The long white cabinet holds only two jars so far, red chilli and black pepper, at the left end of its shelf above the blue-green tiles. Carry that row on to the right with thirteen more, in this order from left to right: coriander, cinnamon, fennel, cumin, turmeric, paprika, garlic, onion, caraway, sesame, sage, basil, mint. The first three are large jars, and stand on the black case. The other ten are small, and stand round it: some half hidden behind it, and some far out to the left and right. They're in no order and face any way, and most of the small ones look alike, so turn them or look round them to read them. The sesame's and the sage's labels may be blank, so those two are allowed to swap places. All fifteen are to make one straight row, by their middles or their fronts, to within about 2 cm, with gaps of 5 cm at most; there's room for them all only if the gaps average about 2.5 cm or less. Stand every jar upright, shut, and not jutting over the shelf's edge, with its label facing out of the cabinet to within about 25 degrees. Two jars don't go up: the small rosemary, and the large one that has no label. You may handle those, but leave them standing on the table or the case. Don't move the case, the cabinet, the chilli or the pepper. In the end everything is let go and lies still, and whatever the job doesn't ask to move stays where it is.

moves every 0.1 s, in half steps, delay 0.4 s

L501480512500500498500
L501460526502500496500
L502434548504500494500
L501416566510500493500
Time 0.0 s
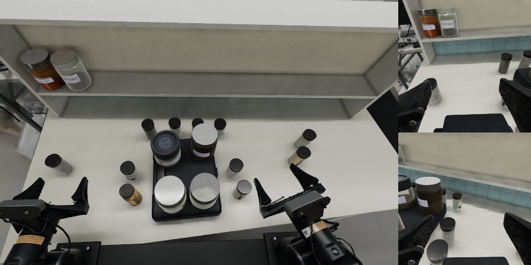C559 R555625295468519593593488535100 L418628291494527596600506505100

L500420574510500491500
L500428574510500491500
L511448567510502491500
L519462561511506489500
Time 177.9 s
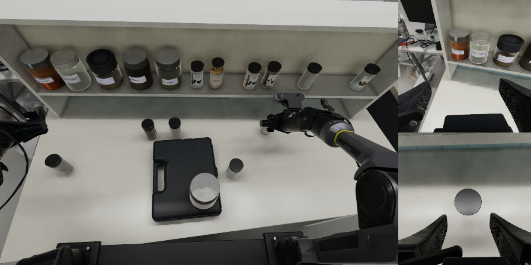C559 R575646348499585552600499503060 L398597319474541588596501529099

R492514502538524502506
R488510503538528498500
R488506501534532492500
R492508500531536490500
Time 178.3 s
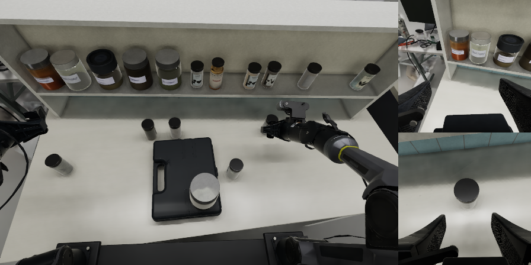C559 R575646343499581558600503497064 L398597319474541588596501529099

R494512494527538487500
R494512492525540485500
R494510492521538485500
R498508492519536487500
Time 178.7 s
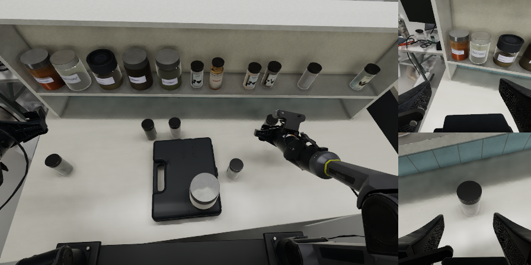C559 R572649343510566575598506482069 L398597319474541588596501529099

R506508500512526491500
R507506510508516492500
R507506516506510494500
R505506518506508496500
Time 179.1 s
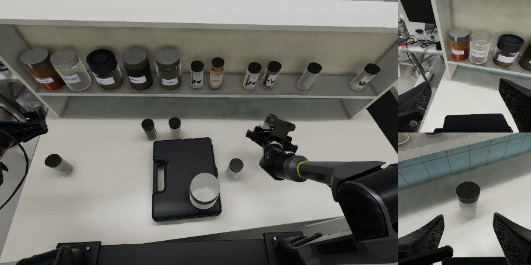C559 R569650343530554579593502464069 L398597319474541588596501529099

R505508518504506496500
R503506516504506496500
R503504512502504496500
R504502506
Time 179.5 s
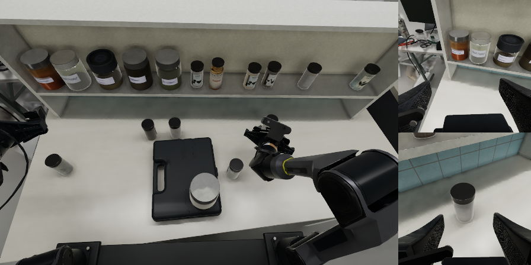C559 R571652344539550578589500455069 L398597319474541588596501529099

R504502502
R504502502
R504502502
hold
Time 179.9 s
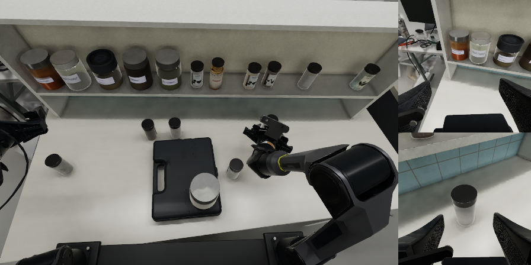C559 R571652346541548578589500454069 L398597319474541588596501529099

hold
hold
hold
hold
hold
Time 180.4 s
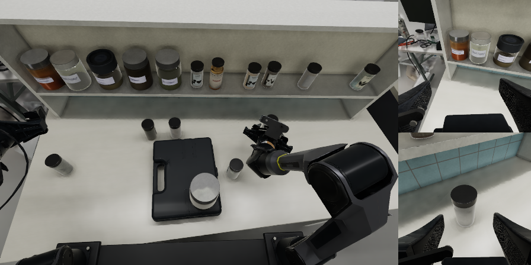C559 R571653346541548578588499453069 L398597319474541588596501529099

R505506520
R512512543
R517516557
R517520557
R512522545
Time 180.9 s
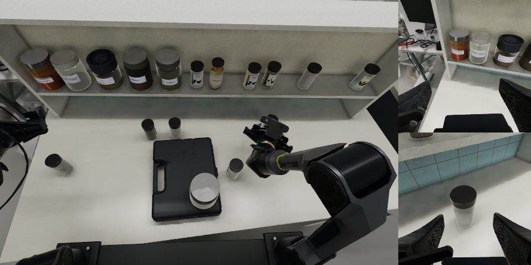C559 R571653347542547577588499453069 L398597319474541588596501529099

R508520534
R505518524
R503514518
R501512512
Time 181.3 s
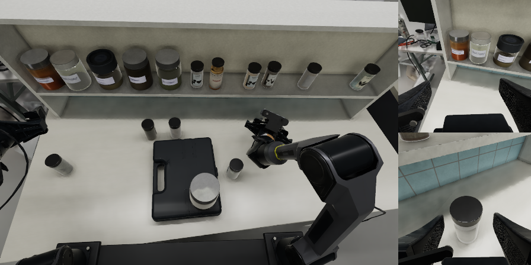C559 R574655355544546577587499451069 L398597319474541588596501529099

R500510508
R498508506498498502460
R496506504498498502460
R496506502498498502460
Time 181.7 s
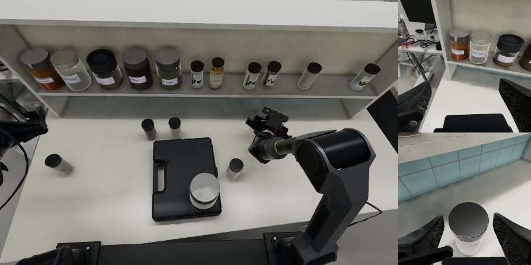C559 R576657359543546577588499452069 L398597319474541588596501529099

R496504500498498502460
R496506500498498502460
R496506500498498502460
R496490500
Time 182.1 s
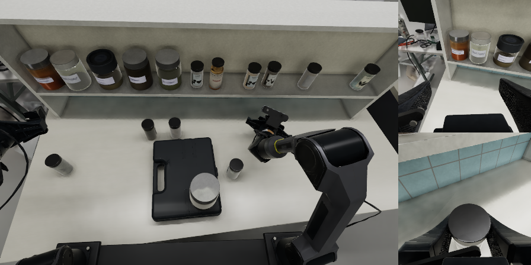C559 R576657360543546577588499452042 L398597319474541588596501529099

R496474500
R496450500500498502490
R500426500
R504434502
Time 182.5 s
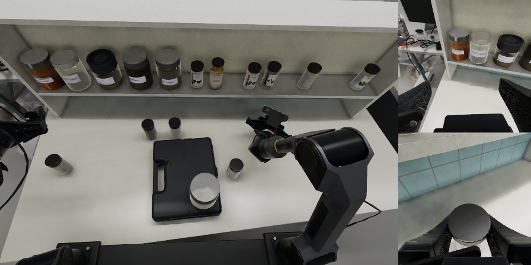C559 R576657360543546578588499452042 L398597319474541588596501529099

R506456502
R506476502
R504484502
R504482502
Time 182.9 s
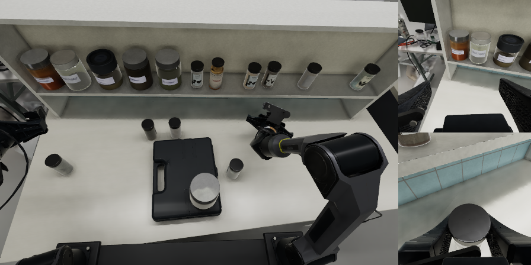C559 R575654359541549577588500453042 L398597319474541588596501529099

R504482502
R504482502
R504488502
R504492502
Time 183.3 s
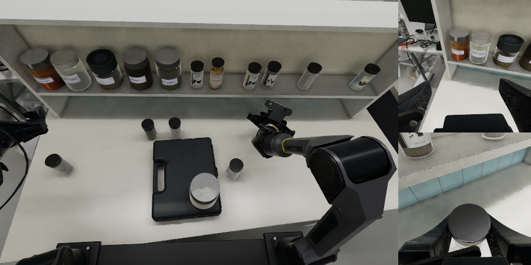C559 R575650360541549577588500453042 L398597319474541588596501529099

R504496500
R502496500
R502496500
hold
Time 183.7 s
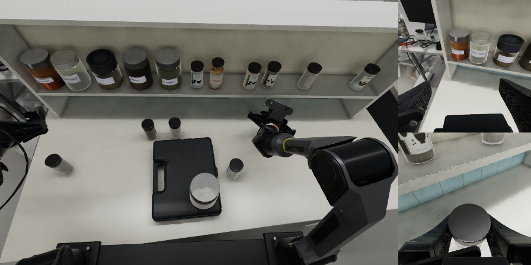C559 R575649360541548578588500453042 L398597319474541588596501529099

hold
hold
hold
R516482505494492500490
R534466508490486501490
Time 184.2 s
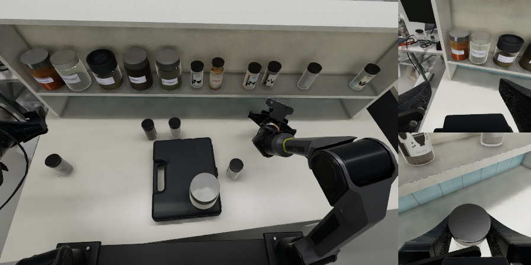C559 R576648360542547578588500453042 L398597319474541588596501529099

R550448511484476503490
R555438513482470503490
R554436511482464501490
R552438509484460501490
R552446503488458503490
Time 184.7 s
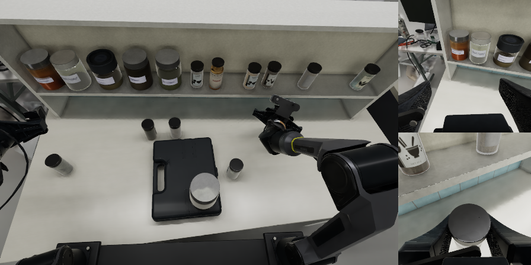C559 R579645360541548578589500454042 L398597319474541588596501529099

R550450501490458503490
R548452498494456504490
R548452496498454502490
R546454498504454504490
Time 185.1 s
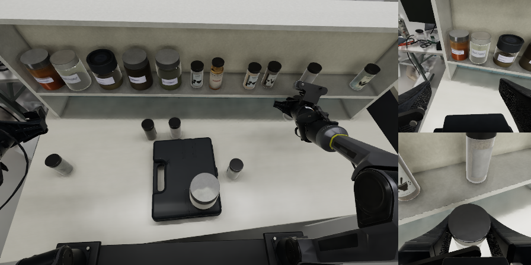C559 R592632363527555579595497470042 L398597319474541588596501529099

R544454498506454504490
R542462498508454506490
R542468496510452506490
R534476504510454508490
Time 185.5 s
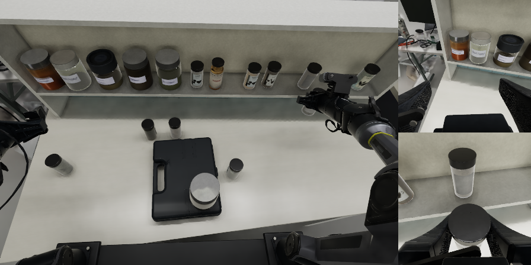C559 R604623363511556582599497489042 L398597319474541588596501529099

R527480511510460508490
R512490533508470508490
R503498550506476508490
R491508568502484508490
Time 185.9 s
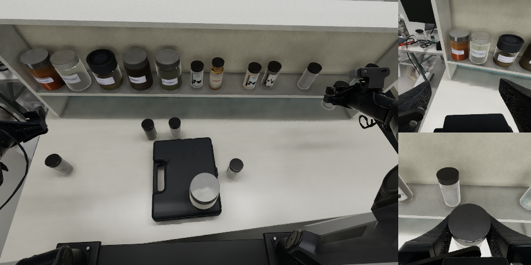C559 R616615363494552585599496510042 L398597319474541588596501529099

R482514575499488510490
R473514555497490510490
R475516549497492510490
R482516547498494508490
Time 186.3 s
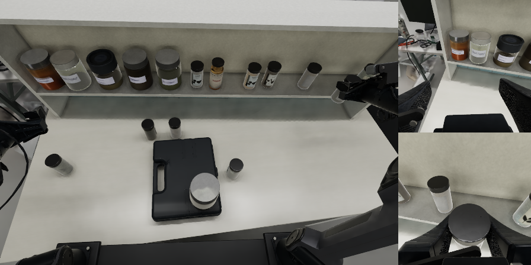C559 R624613368484547587598495521042 L398597319474541588596501529099

R483516549500494506490
R482514535498496506490
R484516529498496506490
R485518525498496508490
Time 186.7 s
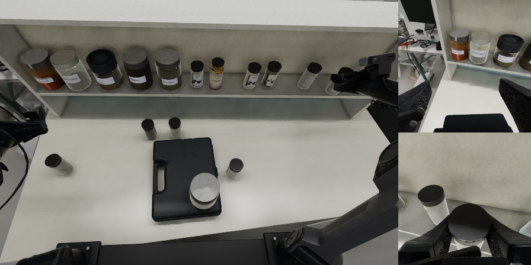C559 R623614378480547586597496525042 L398597319474541588596501529099

R485518523500496506490
R485520521498496506490
R485516519500496506490
R485514519500496506490
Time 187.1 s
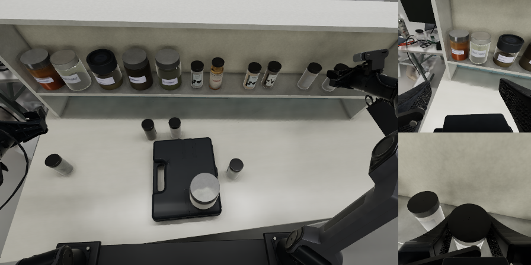C559 R622616384479547586597497525042 L398597319474541588596501529099

R485514519500496506490
R483512517500496508490
R483508511500496508490
R484506507500496508490
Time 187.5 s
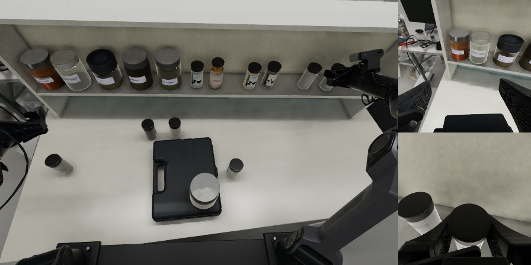C559 R622618386479547586597497525042 L398597319474541588596501529099

R484504505500498508490
R484502505500498506490
R484502503500496508490
R484504503498496506490
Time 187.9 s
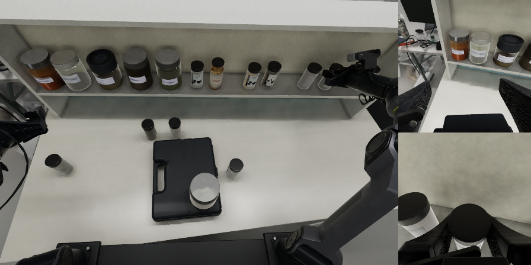C559 R622619388479547586597496526042 L398597319474541588596501529099

R488504501
R492502500
R494502498
R496502498
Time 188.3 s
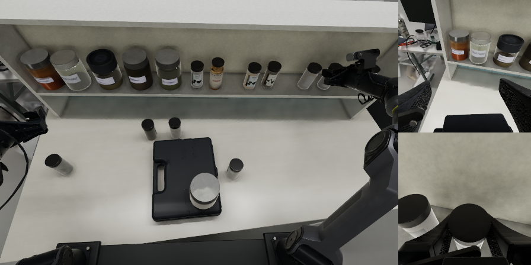C559 R622619389479547586597497525042 L398597319474541588596501529099

hold
hold
hold
hold
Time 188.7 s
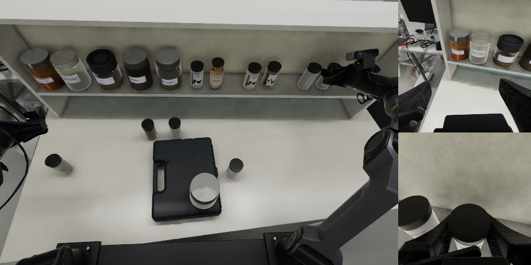C559 R621620389478547586597499525042 L398597319474541588596501529099

R500500500500500500518
R500500500500500500518
R500500500500500500516
hold
hold
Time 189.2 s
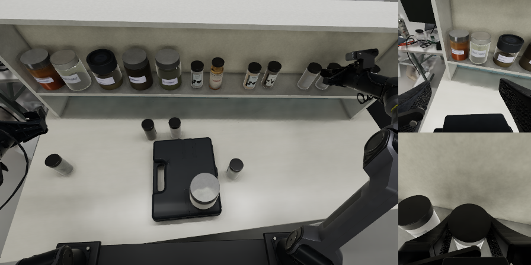C559 R621620389477547585596499526042 L398597319474541588596501529099

hold
hold
R507494480 L496510500496496494471
R512484461 L492520498491492488471
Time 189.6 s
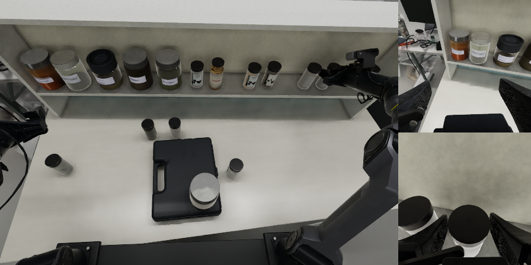C559 R621619389477547585596499526058 L398597319474541588596501529099

R517472441 L488536493483484481484
R524464427 L484550493477478477500
R522460421500502498500 L484554491475474473500
R514462421498504498500 L486560493473472473500
R494464426496508498500 L490560494473468473500
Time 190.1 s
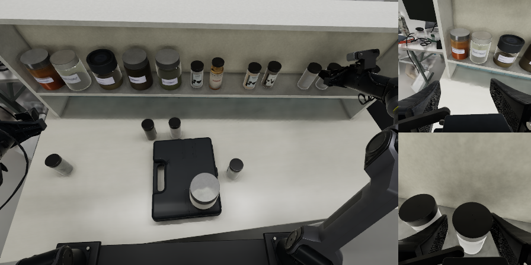C559 R620618386476547585596500527058 L398598319473542587595498531072

R478468429492514498500 L492562494473466475500
R461472434490520497540 L492562492473462479500
R457476440490526497540 L495562490473460479500
R455478444492528496528 L499562490475456481500
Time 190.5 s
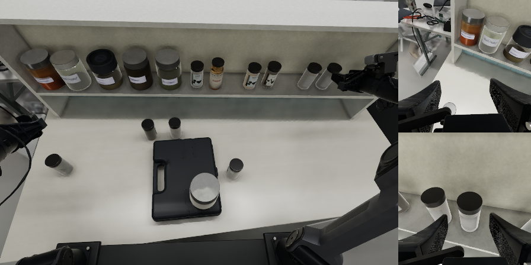C559 R623611374478547585597500525058 L396606317468556577589489545071

R453480446494528496509 L501560490475456483500
R455482444496528496500 L501562490477454487500
R455482444498528496500 L501562488477452489500
R455484444500528496500 L503564488478452493500
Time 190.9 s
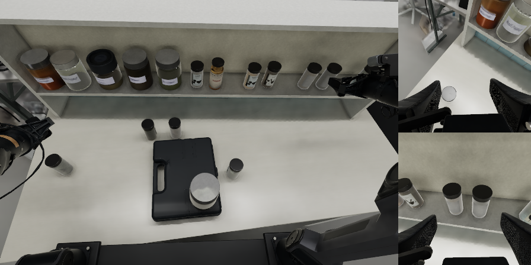C559 R616605363485552584599500517094 L395616315463570561576485563071

R455486444502528496500 L505564488478452493500
R455488442506526496500 L507564486478452495500
R457488442508524496500 L507562486480452497500
R459488440512522497500 L503560486482456499500
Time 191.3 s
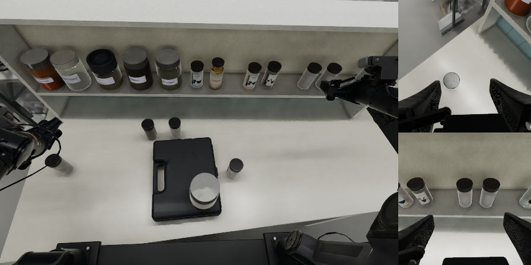C559 R606602354497554584600499504099 L396626314457580542557488581071

R461488440514520497500 L497558488484460501500
R478490461512514499500 L494538492488474503500
R484492467512510499500 L484536497492482506500
R485492471512508497500 L476536499494488506500
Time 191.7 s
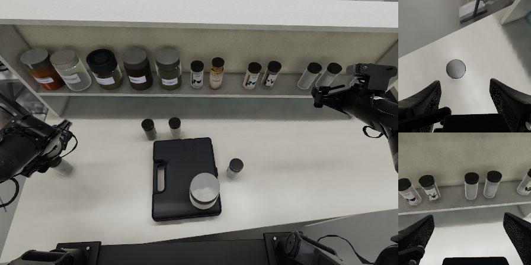C559 R596599344508553585600498492099 L398637313453586522534494594071

R484492469512506497500 L472540503494490506500
R489492477512506497500 L476534501496492504500
R493492480510504497500 L484522497496496504500
R493492484510504499500 L490512495496498504500
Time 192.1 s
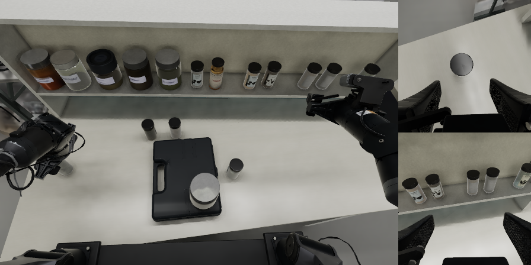C559 R591599337513550586599499486099 L398643312452587512521498598071

R493492484510504499500 L492508496496500504500
R493492488510502499500 L494508494496500504500
R495492488510502497500 L494506494496498504500
R495492488510500497500 L494506494494498504500
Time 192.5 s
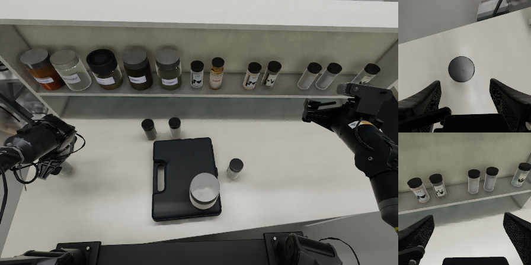C559 R588598332515546587599500483099 L396648313451586510517499599071

R495492488510502497500 L494504494
R496492494508500496500 L496502494
R498494500506500498500 L496500496
R500494502506500496500 L496498496
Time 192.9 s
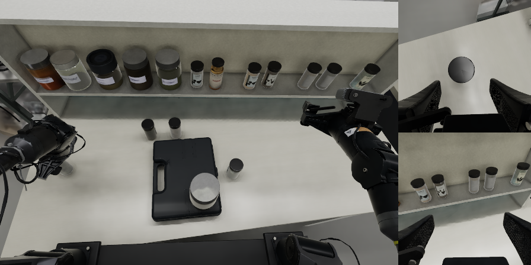C559 R586598329516544588598501482099 L395648313450586510517499598071

R500494502506500496500
R500494502506500498500
R502494504506500496500
R502494504
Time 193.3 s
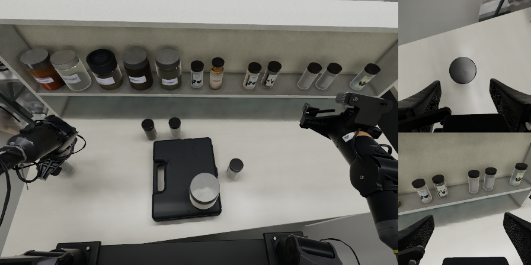C559 R585598327517542589598501481099 L395649313449586508517501599071

R502496502
hold
hold
hold
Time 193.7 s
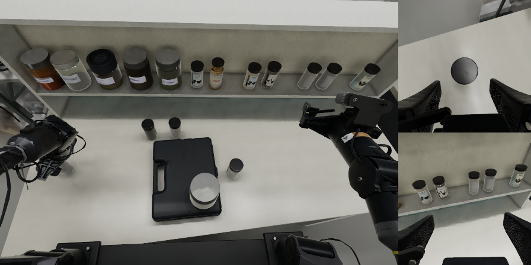C559 R585598327517540590598501481099 L395649312449586507517502599071

L486516503
L472534505
L466544506
L470548506
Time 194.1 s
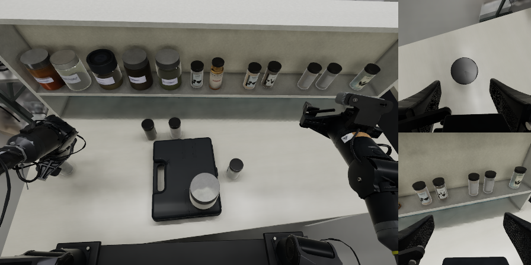C559 R585597328517539590598500481099 L395649312449586507517502599071

L478540507
L484534505
L490526503
L494522504
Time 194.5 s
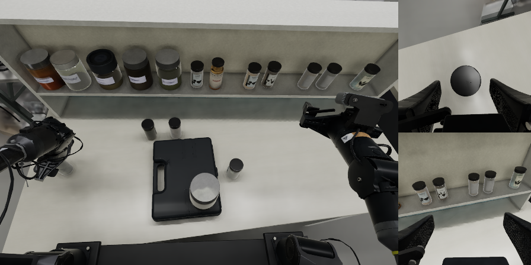C559 R585597328517539590598500481099 L390653313448585506516503599071

L498518502
L500516502
L502512500502502496460
L504510500502502496460
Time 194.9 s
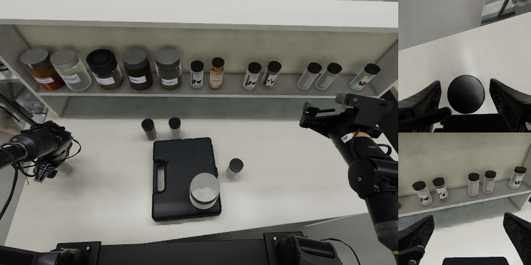C559 R585597328517539590598500481099 L387657313448585506516503599071

L504508498502502498460
L504508498500502498460
L504508498500502498460
L506506498500502498460
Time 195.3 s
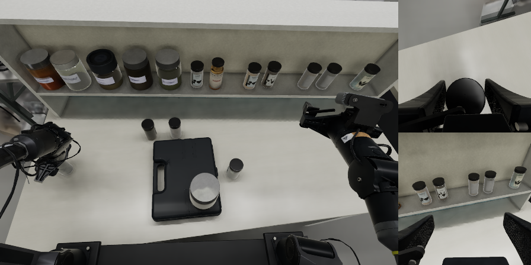C559 R585597328517539590598500481099 L386659314448585507516502599057

L504492498
L502476498
L504452498
L502430500
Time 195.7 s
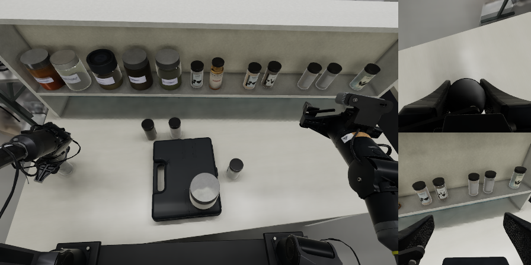C559 R585597328517539590598500481099 L386659314448585507517502599042

L498438500
L498460500
L498478498
L498484500
L498484502
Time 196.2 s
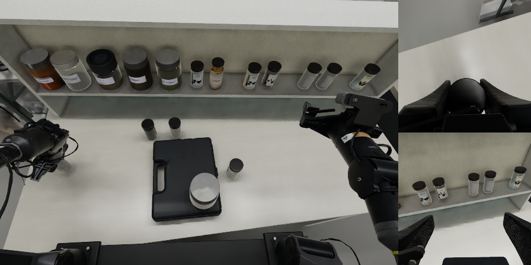C559 R585597328517539590598500481099 L387654314450586507518502598042

L498484502
L498486502
L500492502
hold
